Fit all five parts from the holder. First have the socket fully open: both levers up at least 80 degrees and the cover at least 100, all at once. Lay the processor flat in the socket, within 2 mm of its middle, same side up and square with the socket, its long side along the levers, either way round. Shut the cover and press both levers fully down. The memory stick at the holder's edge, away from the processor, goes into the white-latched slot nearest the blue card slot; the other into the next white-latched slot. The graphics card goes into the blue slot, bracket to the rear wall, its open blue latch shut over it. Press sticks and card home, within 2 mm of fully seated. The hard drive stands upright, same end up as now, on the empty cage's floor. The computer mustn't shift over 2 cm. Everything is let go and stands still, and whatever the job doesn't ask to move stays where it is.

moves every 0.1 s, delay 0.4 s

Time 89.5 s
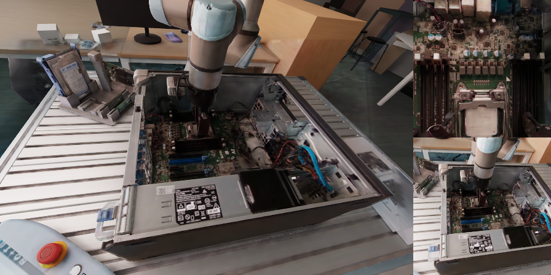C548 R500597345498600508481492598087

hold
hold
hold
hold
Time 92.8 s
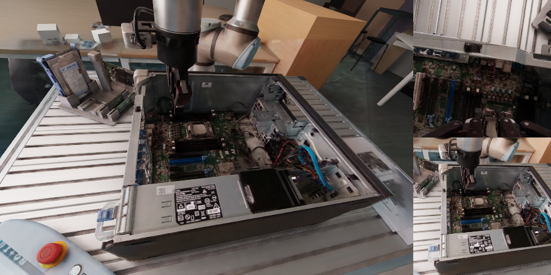C548 R481562330498600501462499592018

R468430516501486501500
R476440517501488501500
R484454515501491501500
R491471511501495500500
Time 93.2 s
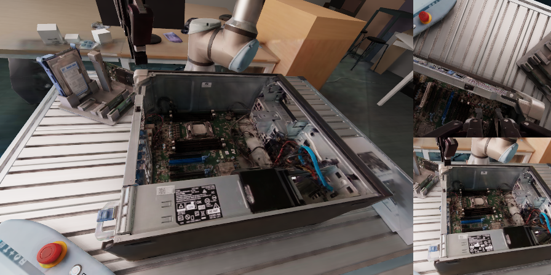C548 R464533332497600502444496583018

R496488505
R499497501
hold
hold
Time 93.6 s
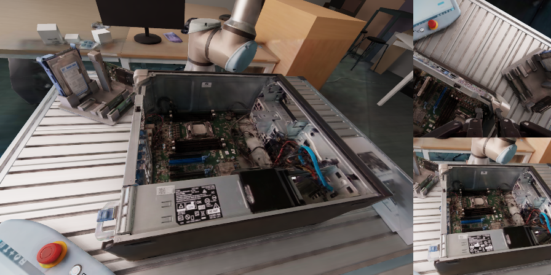C548 R458515337496600503434495575018

hold
R497503500500499501500
R489514499500497501500
R478531500500494501500
R467548502500492500500
R459561507500489500500
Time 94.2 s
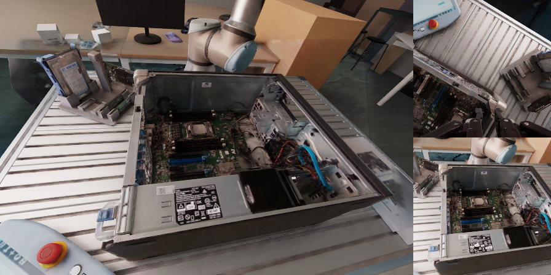C548 R457514337495600503434495575018

R456572512500487500500
R456579520501485501500
R460583527501485501500
R466583535501485501500
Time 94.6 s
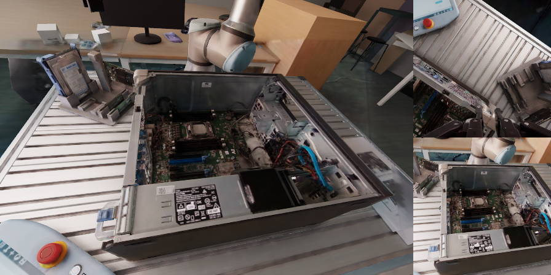C548 R448526338494600502428494569018

R475581540501485501500
R484575542501485501500
R491566542502486501500
R497556539502487501500
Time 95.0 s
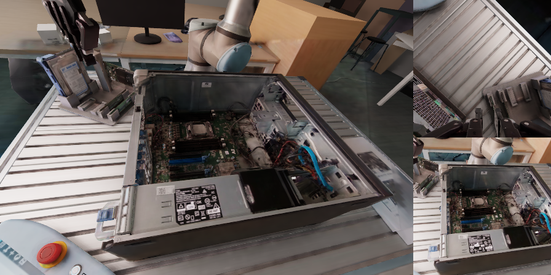C548 R431558347492600502416493553018

R502545533502489501500
R504533525501492500500
R504519516501496500500
R502508507
